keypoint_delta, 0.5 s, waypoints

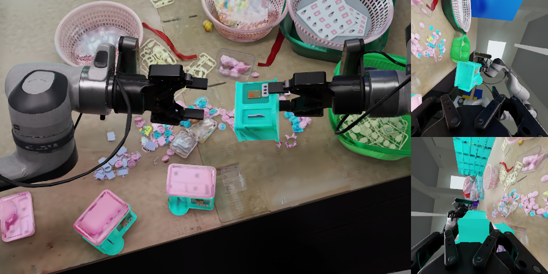R 132 722 428, -97 21 9, 21 98 5, 74. L 1 685 400, 100 7 -5, 8 -99 13, 88. Camera 955, 0 90 43, 100 0 0

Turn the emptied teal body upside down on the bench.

R483491516529643491554545493 L494496470514606530435573464
